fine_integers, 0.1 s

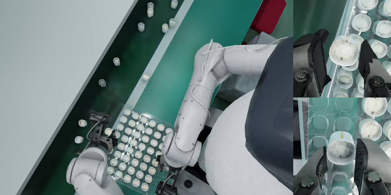R 147 162 107, -8 34 -94, 99 14 -3, 28. L 407 152 130, 17 -48 -86, -94 -34 -1, 29. Camera 266 103 1011, 9 -16 -98, -88 -48 0
14661,16189,10677,-18601,-21400,-3068,2800,40703,15192,13033,22652,-15999,6209,2890

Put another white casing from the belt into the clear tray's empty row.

14662,17103,9090,-18577,-21712,-3255,0,40640,15256,12978,22661,-15986,6187,0
